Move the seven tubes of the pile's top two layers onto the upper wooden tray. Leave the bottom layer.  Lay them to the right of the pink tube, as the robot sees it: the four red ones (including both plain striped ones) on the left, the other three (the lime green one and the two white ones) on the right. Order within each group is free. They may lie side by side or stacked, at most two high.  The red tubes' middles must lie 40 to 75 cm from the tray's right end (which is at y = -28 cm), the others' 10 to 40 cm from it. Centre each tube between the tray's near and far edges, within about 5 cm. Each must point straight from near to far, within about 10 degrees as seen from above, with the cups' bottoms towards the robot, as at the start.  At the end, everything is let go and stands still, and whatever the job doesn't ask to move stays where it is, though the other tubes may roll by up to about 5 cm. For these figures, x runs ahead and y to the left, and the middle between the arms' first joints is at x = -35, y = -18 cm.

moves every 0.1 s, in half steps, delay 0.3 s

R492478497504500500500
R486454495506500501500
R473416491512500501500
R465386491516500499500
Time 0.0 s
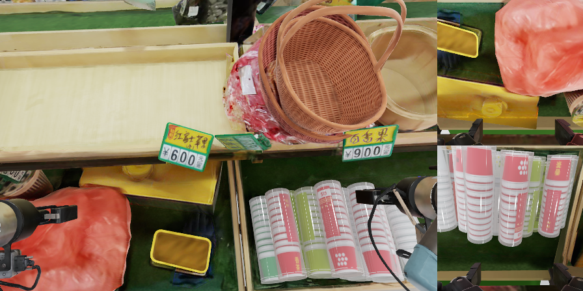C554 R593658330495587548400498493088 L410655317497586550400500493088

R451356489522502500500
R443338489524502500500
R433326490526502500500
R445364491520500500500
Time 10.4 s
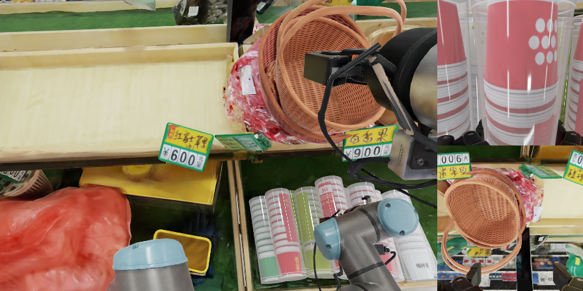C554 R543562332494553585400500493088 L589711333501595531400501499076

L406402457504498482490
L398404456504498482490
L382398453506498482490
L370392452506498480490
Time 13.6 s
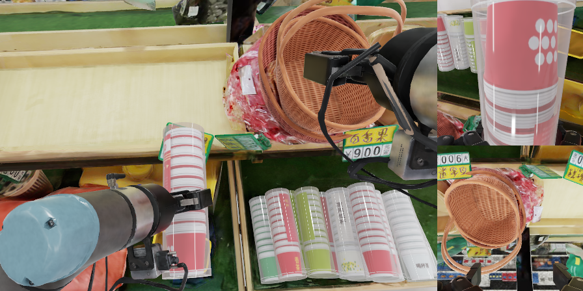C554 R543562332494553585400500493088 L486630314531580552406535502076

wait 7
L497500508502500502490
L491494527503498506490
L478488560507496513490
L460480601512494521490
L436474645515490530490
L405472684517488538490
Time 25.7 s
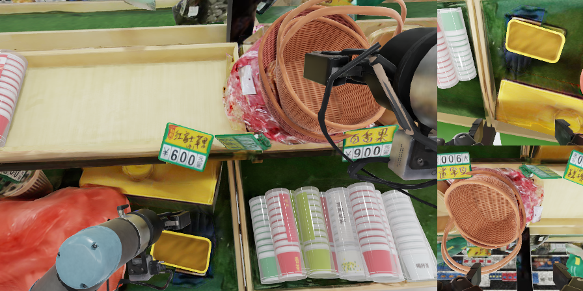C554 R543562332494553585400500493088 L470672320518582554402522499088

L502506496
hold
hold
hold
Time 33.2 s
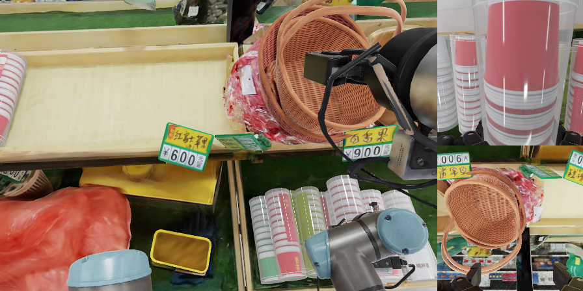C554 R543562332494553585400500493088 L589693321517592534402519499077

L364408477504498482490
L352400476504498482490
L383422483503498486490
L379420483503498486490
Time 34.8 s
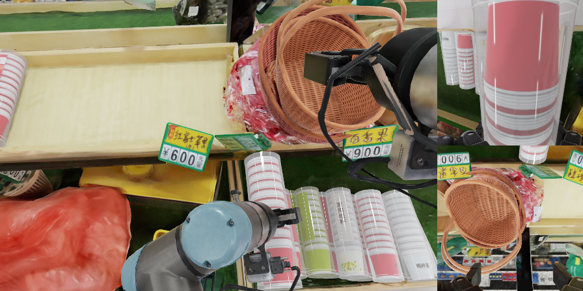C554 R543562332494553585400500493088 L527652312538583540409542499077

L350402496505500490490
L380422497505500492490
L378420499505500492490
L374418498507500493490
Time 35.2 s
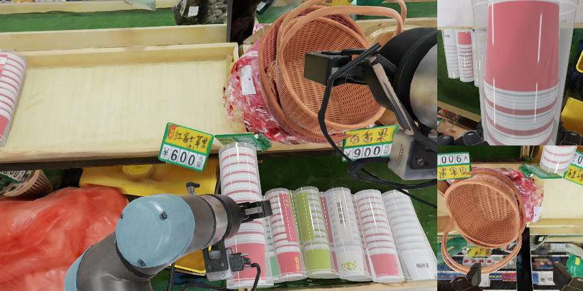C554 R543562332494553585400500493088 L510641312541581542411545499077

L369414500507500493490
L365412500507500493490
L398432498505500494490
L430454499
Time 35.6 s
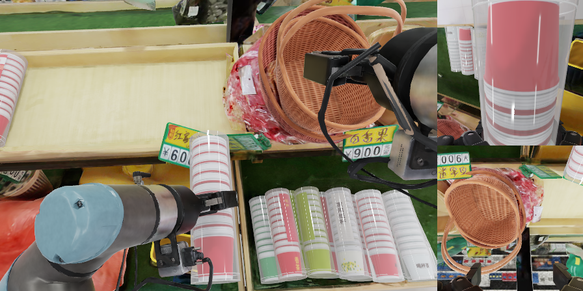C554 R543562332494553585400500493088 L497632312543579543412547500077

L460472498
L480484498
L490492499
L494494499
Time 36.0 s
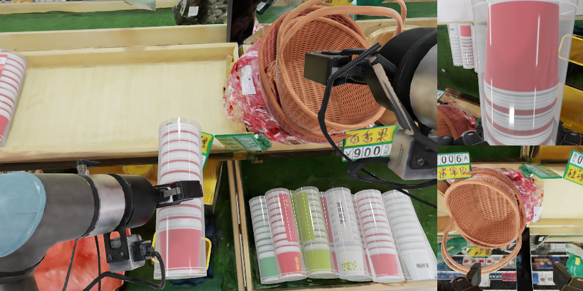C554 R543562332494553585400500493088 L484624312545578545413549501077

L496496500
L496496500
L496496500
L496496500
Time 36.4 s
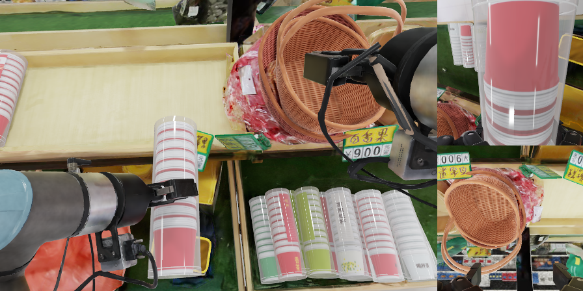C554 R543562332494553585400500493088 L483623312545577545413550501077

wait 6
L499500510502498502490
L491494535503498506490
L477488576507496515490
L454482628510494523490
L423480682513492533490
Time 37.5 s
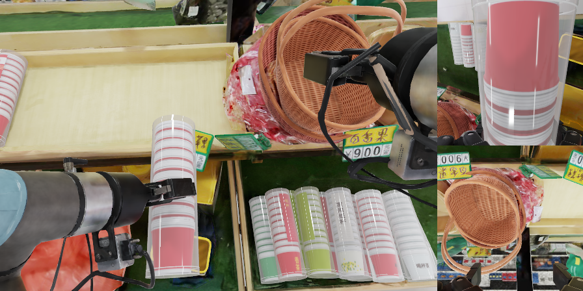C554 R543562332494553585400500493088 L482622312545577545413550501077

L384482730512490541490
L398488691509492533490
L357498718508490539490
L309514739506490543490
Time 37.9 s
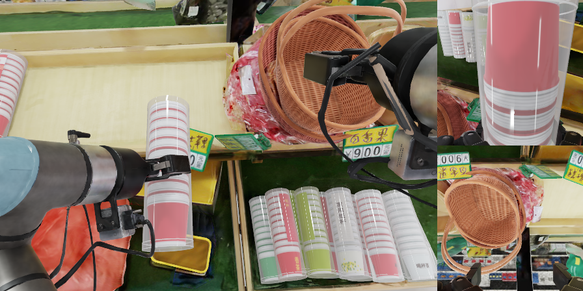C554 R543562332494553585400500493088 L476620329535579550408540501077

L337516694503492534490
L281530715500492538490
L329526655499494528490
L271542673497494532490
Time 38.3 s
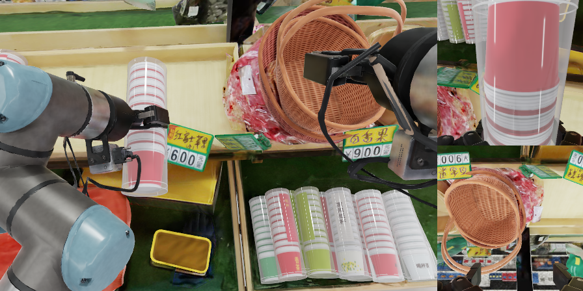C554 R543562332494553585400500493088 L458620355520582554403525498077

L321534628496494524490
L260552642493494529490
L311542605494496522490
L257560610492496525490
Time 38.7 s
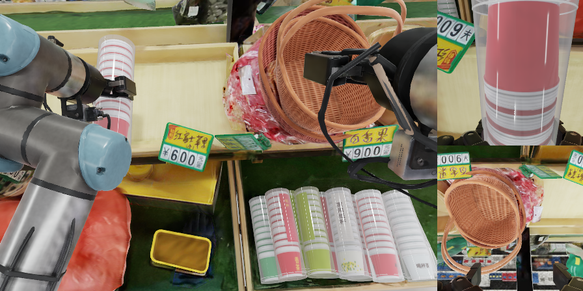C554 R543562332494553585400500493088 L438623374509584554401513496077

L312548579492496519490
L268562581490496521490
L250568571490496521490
L296558553490496517490
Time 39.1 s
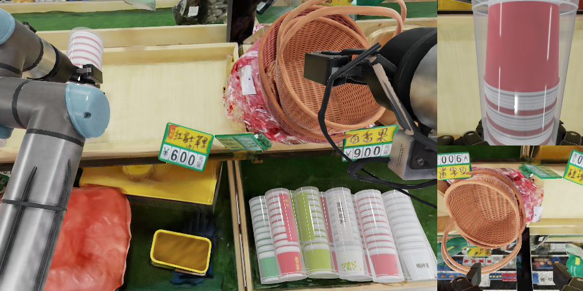C554 R543562332494553585400500493088 L409629390498586552400501493077

L303558540491498515490
L349546526493498511490
L394534516495498508490
L433522510
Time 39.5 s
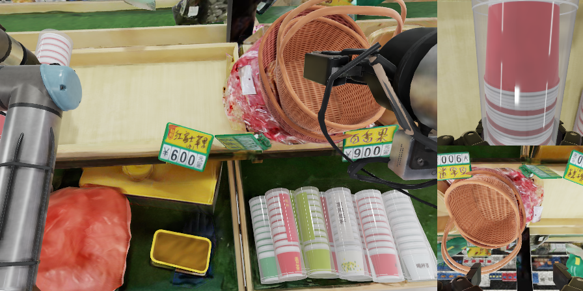C554 R543562332494553585400500493088 L383636398490587548401493492077

L463512507
L482506504
L492504503
L496504502
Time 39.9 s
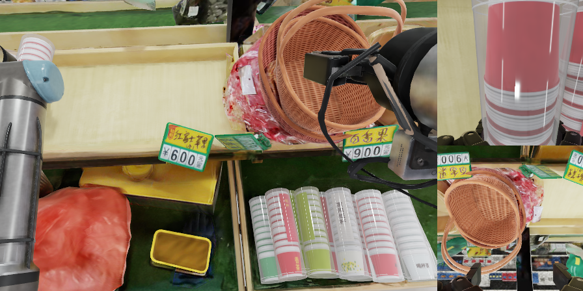C554 R543562332494553585400500493088 L371639399487588547401490492077

L498504502
hold
hold
hold
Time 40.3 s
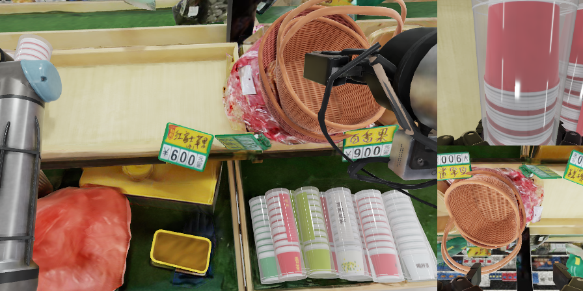C554 R543562332494553585400500493088 L370639400487588546401490491077

hold
hold
hold
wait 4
L496510500499498514490
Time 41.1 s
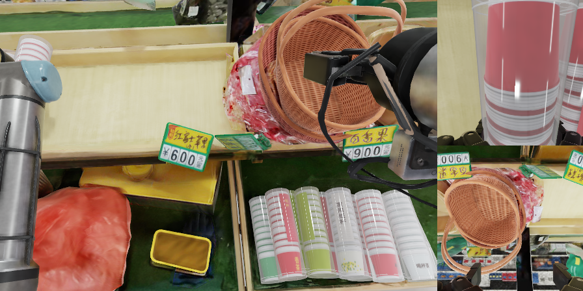C554 R543562332494553585400500493088 L370640400487588546401490491077

L492520499498496526490
L492522499497496530490
L492524499498494538490
L490530499498492542490
L492526499498494538490
L492528499498494540490
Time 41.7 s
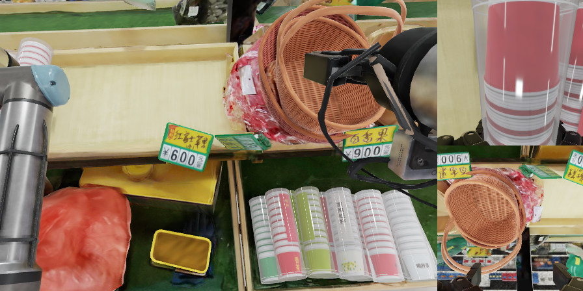C554 R543562332494553585400500493088 L368643400478587545403480490077

L490528497498492540490
L492524497498494538490
L492522497499494534490
L496514498500496524490
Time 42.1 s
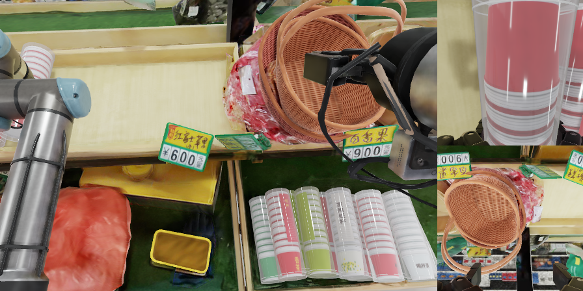C554 R543562332494553585400500493088 L367647400464583543407466488077

L498506498499498516490
L500502498499498508514
L500498498500500504512
L502498498500500502512
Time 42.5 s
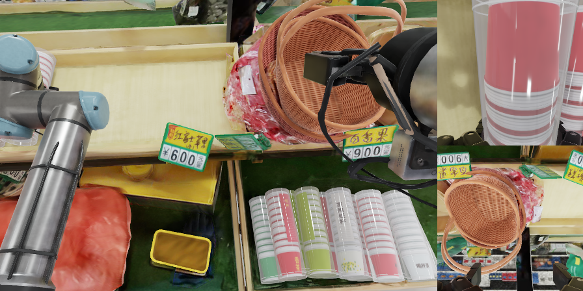C554 R543562332494553585400500493088 L366650400451577541413452486077

L502496500500500500512
L502496500500500500509
L502496500
L502496500
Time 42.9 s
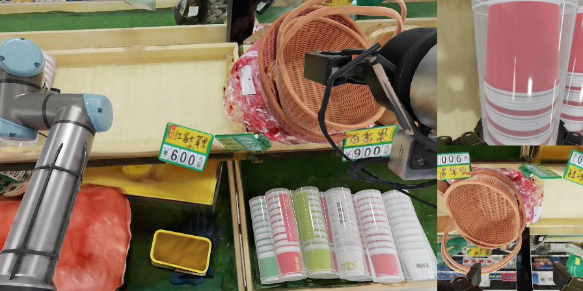C554 R543562332494553585400500493088 L366650400449576541414451486084

hold
hold
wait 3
L512482497
L523464494
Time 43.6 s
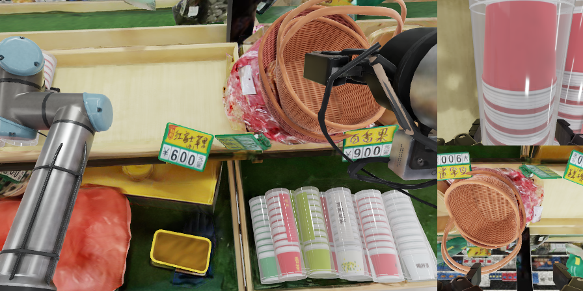C554 R543562332494553585400500493088 L366650400449576541414451486088

L539436490
L552412483
L568394462502500498500
L580386443
L583392427503502494500
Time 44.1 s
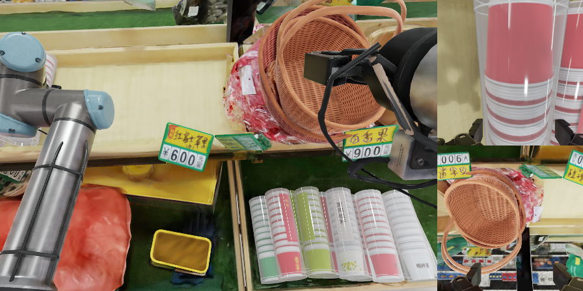C554 R543562332494553585400500493088 L369646399450576541414451486088

L582400417503502494500
L560426435503502494500
L540452454
L523472472
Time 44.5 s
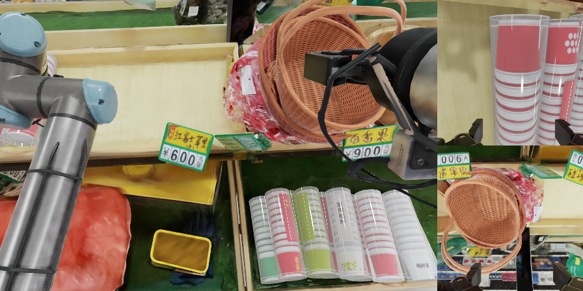C554 R543562332494553585400500493088 L378634394451576541414452486088

L511486485
L505492492
L502496496
L500496498
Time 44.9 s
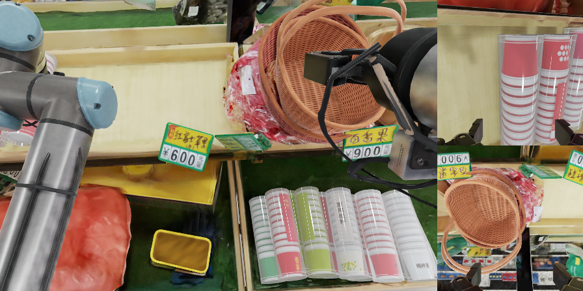C554 R543562332494553585400500493088 L384627388452577542413454486088

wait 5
L511502495
L542510484498500498500
L586524466498500496500
L636542440499500492500
L679558412499500490500
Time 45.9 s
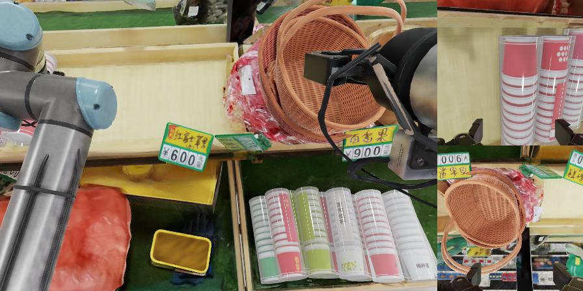C554 R543562332494553585400500493088 L384626387453577543412454486088

L710576381499500490500
L668564399499500492500
L672576377499500494500
L670588357499500494500
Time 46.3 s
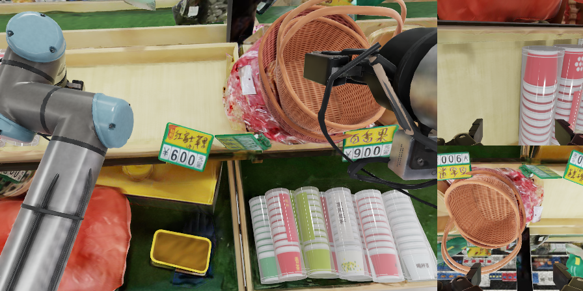C554 R543562332494553585400500493088 L402631379456579542411457486088

L672604333501500494500
L631586364
L618594356
L602600357504502498500
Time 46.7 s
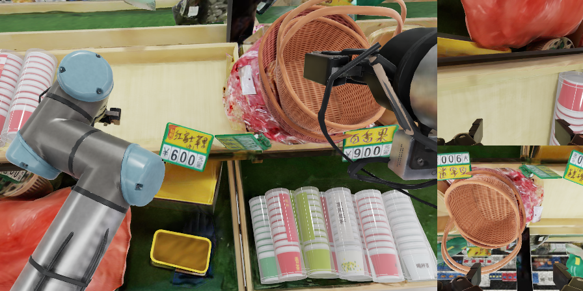C554 R543562332494553585400500493088 L424640364458581542409460486088

L590606354
L575604360506502501500
L557594381506502501500
L538572411506502501500
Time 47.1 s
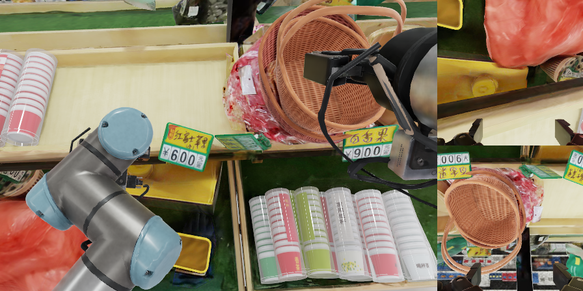C554 R543562332494553585400500493088 L437650348459581543409461486088

L521550444
L511530469
L505518484
L503510492
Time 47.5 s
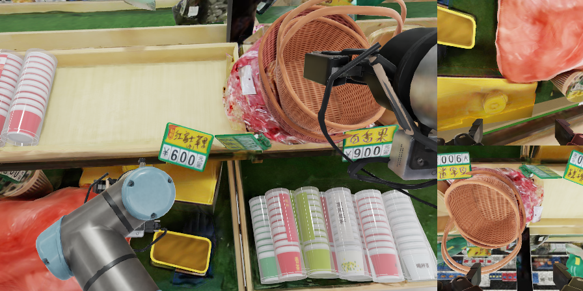C554 R543562332494553585400500493088 L445662332460580545409462486088

L500506496
hold
hold
hold
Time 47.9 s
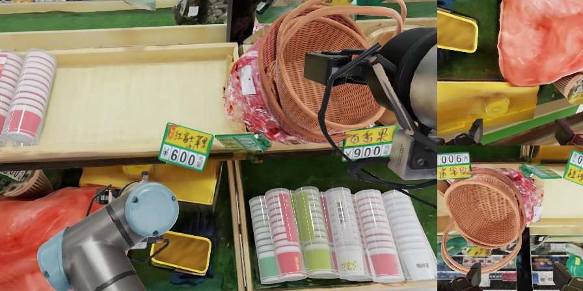C554 R543562332494553585400500493088 L446663331460579546408462486088

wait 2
L518506506
L566522522499500494500
L637546541497502486500
L721578559496504474500
L696570550498502478500
L756600552495504471500
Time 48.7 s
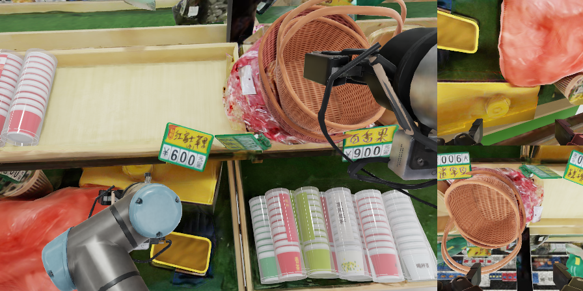C554 R543562332494553585400500493088 L448665331460580546408462486088

L696578534496502478500
L756612532495504471500
L699588521496504478500
L758626514493504471500
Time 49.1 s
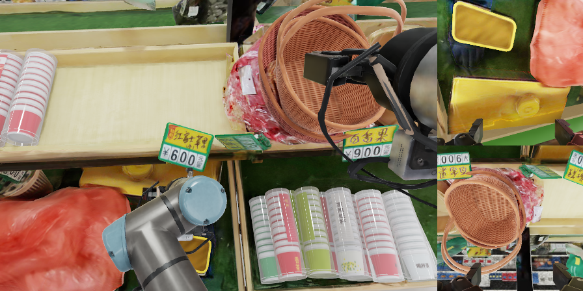C554 R543562332494553585400500493088 L477675338470584545405472488088

L700600507494504477500
L750636495490504473500
L692606492492504479500
L727636479490504477500
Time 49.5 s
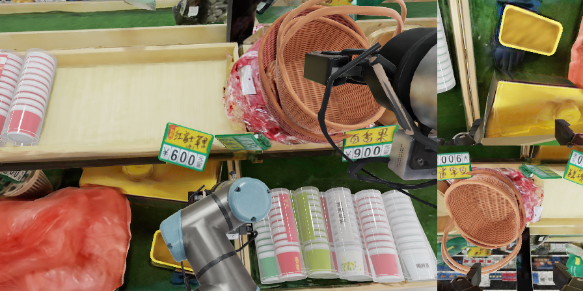C554 R543562332494553585400500493088 L500686341478587544402481490088

L736652466488504475500
L690624469490504479500
L678622464490504481500
L636596468491502485500
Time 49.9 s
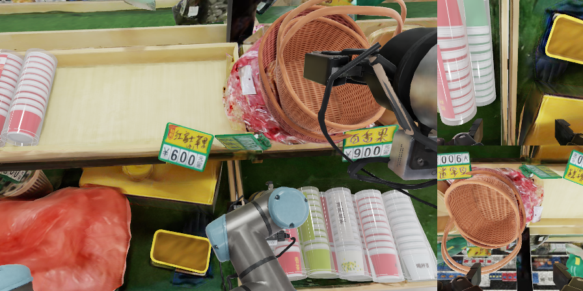C554 R543562332494553585400500493088 L526701340487590541401490492088

L595568477495502489500
L562544486497502494500
L535524491
L518510496
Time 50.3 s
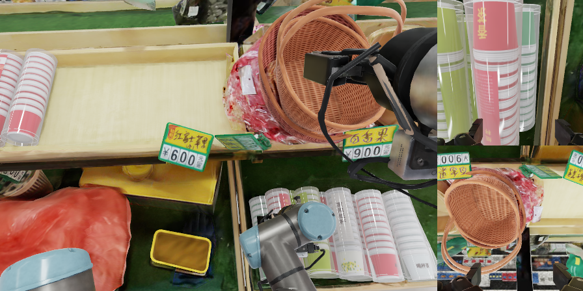C554 R543562332494553585400500493088 L549717335496593537400498494088

L510504499
L506502501
L504500500
L504500500
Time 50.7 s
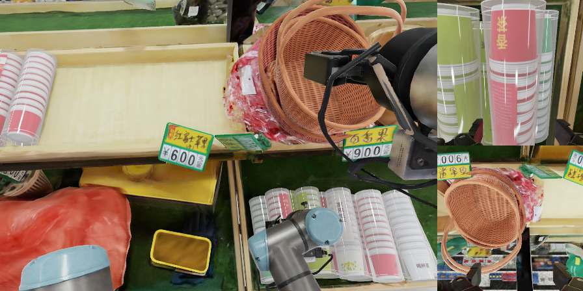C554 R543562332494553585400500493088 L553720334497593536400499494088

L504500500
L504500500
L504500500
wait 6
L498512500
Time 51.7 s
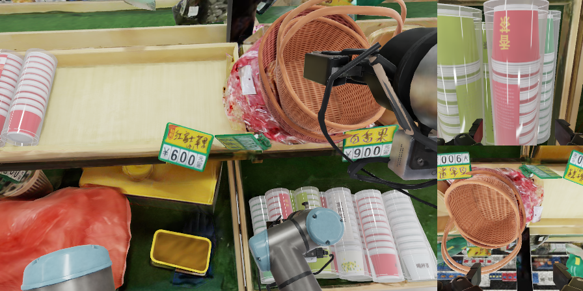C554 R543562332494553585400500493088 L554720334498593536400500494088

L498524500498498500500
L498536500496498500500
L498544500494498499500
L498548500494496499500
L496550500494496499500
L496550500
L496552502
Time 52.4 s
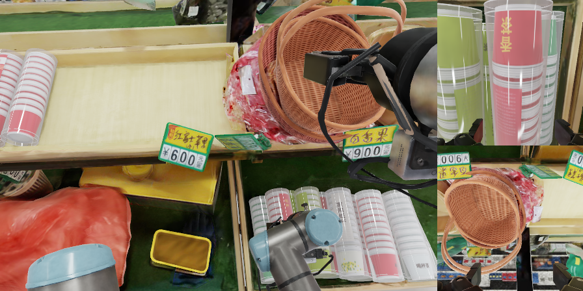C554 R543562332494553585400500493088 L554723334498594535400500494088

L496552502
L496552502
L496542502
L496542502
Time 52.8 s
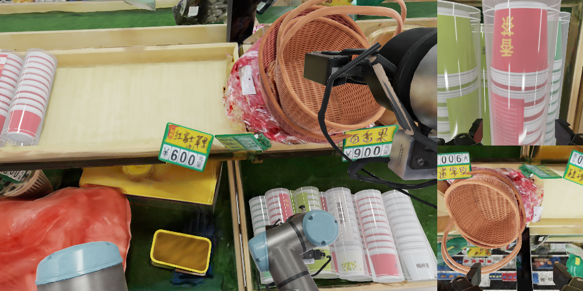C554 R543562332494553585400500493088 L554729334498594533400500493088

L496542502
L496536502
L496526502
L496518502
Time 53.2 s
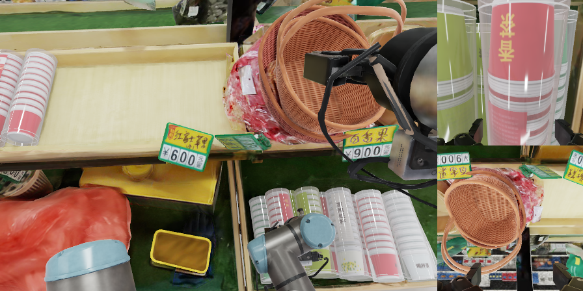C554 R543562332494553585400500493088 L554735334498594533400500493088

L496508502500500500460
L496502502500500500460
L496482500500500500460
L496462500
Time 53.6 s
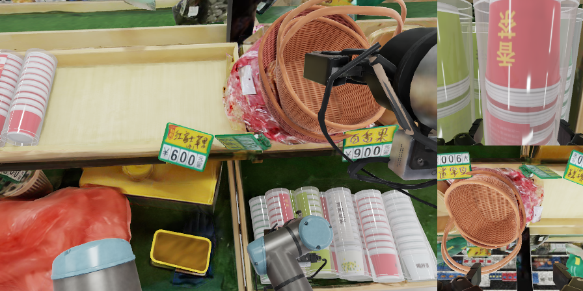C554 R543562332494553585400500493088 L554738334498594533400500493088

L495430493500500500460
L495402489500500498460
L489372471500500496460
L482354454501500492460
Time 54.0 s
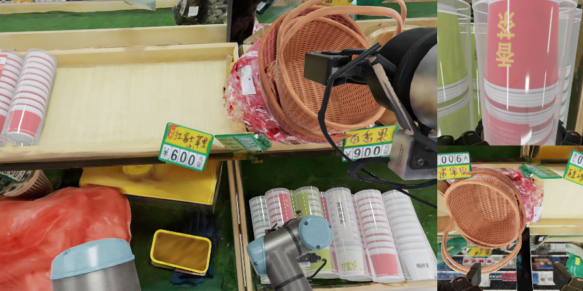C554 R543562332494553585400500493088 L554737334498594533400500493077

L470344437501500488490
L459338426501500486490
L463376440501500488490
L454380437501500488490
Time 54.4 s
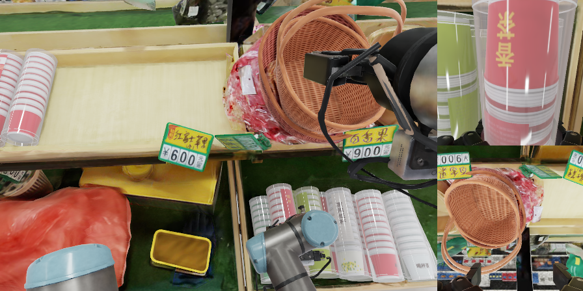C554 R543562332494553585400500493088 L553723331499594533400501493077

L446378437501500488490
L432368433501502486490
L422358430503502484490
L410352433503502484490
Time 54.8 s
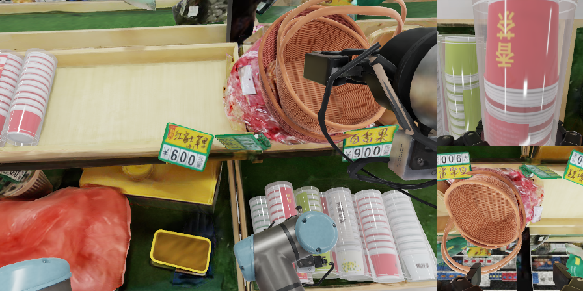C554 R543562332494553585400500493088 L548706323504594533400507493077

L428388451503500488490
L422388455503500488490
L413386460503500488490
L401376461503500488490
